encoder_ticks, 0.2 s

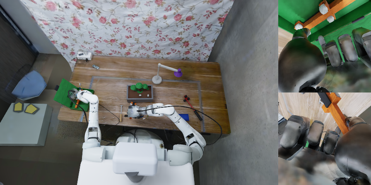R joints -38 -39 -34 -124 -51 47 41, 339 66 145, -5 22 -97, -23 -95 -20, 14, tips 33 -147 241, 32 -170 241, 29 -143 144, 51 -139 138, 63 -149 117. L joints 39 15 -3 -82 84 64 -44, 568 554 66, 25 -3 -97, 1 100 -2, 29, tips -44 150 229, -42 188 228, -14 157 133, 6 159 130, 24 168 117. Camera -83 -30 1392, 45 3 -89, 4 -100 -1
1619,1606,1660,632,1462,2581,2512,14,33,-147,241,32,-170,241,29,-143,144,51,-139,138,63,-149,117,2489,2219,2015,1114,3003,2773,1549,29,-44,150,229,-42,188,228,-14,157,133,6,159,130,24,168,117

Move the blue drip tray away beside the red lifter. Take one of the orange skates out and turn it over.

1610,1609,1626,587,1360,2600,2521,0,33,-147,241,32,-170,241,29,-143,144,51,-139,138,63,-149,117,2485,2198,1994,1117,3020,2756,1548,32,-43,150,229,-41,187,228,-14,157,133,6,159,130,24,168,117
